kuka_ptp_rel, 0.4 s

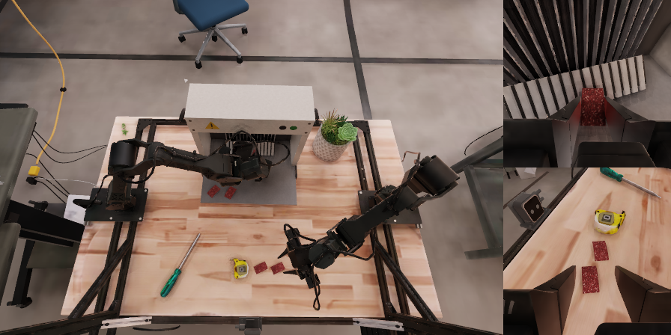R joints 35 99 38 19 12 10, -204 -102 68, -25 72 -65, 94 33 0, 42. L joints 6 117 78 -22 -45 -53, 169 11 108, 74 -27 -61, -33 -94 1, 25. Camera -257 7 932, 41 0 -91, 1 -100 1

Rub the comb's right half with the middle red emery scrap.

R: GRIP(42.3)
L: PTP_REL {A1 -4.24, A2 2.87, A3 9.14, A4 -17.16, A5 -3.22, A6 -13.87}
L: GRIP(0.0)
